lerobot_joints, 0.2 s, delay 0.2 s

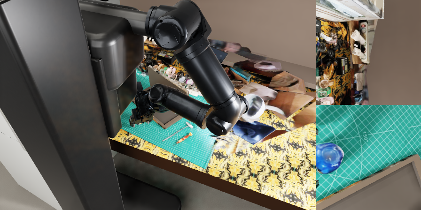R joints 3 -40 67 -125 -54 50 -49, 120 -36 26, 30 27 -91, 67 -74 0, 62. L joints 71 12 5 -150 9 5 -2, 250 219 273, 94 -16 -29, -17 -99 1, 107. Camera -555 -417 869, 66 29 -69, 40 -92 0
{"right_j1.pos": 3.0, "right_j2.pos": -40.0, "right_j3.pos": 66.7, "right_j4.pos": -124.7, "right_j5.pos": -53.8, "right_j6.pos": 49.9, "right_j7.pos": -48.7, "right_grip.pos": 58, "left_j1.pos": 71.3, "left_j2.pos": 12.5, "left_j3.pos": 5.4, "left_j4.pos": -150.1, "left_j5.pos": 9.0, "left_j6.pos": 4.8, "left_j7.pos": -2.0, "left_grip.pos": 100}

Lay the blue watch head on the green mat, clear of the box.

{"right_j1.pos": -1.7, "right_j2.pos": -26.4, "right_j3.pos": 58.6, "right_j4.pos": -114.1, "right_j5.pos": -72.4, "right_j6.pos": 67.9, "right_j7.pos": -61.4, "right_grip.pos": 59, "left_j1.pos": 71.3, "left_j2.pos": 12.5, "left_j3.pos": 5.4, "left_j4.pos": -150.1, "left_j5.pos": 9.0, "left_j6.pos": 4.8, "left_j7.pos": -2.0, "left_grip.pos": 100}
